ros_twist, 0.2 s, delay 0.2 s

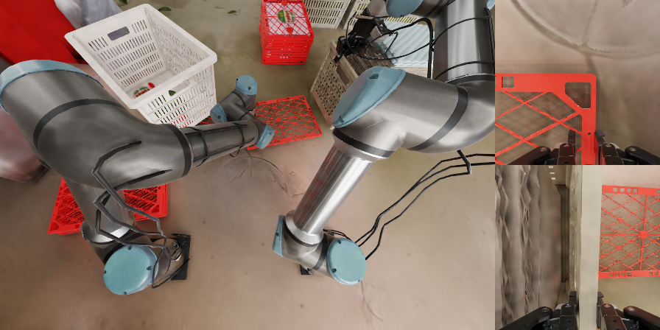R 754 -430 293, 10 16 -98, -21 97 14, 21. L 545 -35 35, 1 -3 -100, -21 98 -3, 23. Camera 64 -2 756, 40 -4 -91, -3 -100 3

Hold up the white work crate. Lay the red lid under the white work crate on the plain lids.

right_twist: {linear: {x: -0.016, y: 0.067, z: -0.096}, angular: {x: -0.24, y: -0.05, z: 0.00}}
right_gripper: {position: 0.000}
left_twist: {linear: {x: -0.165, y: 0.121, z: 0.102}, angular: {x: 0.00, y: 0.00, z: 0.00}}
left_gripper: {position: 0.000}
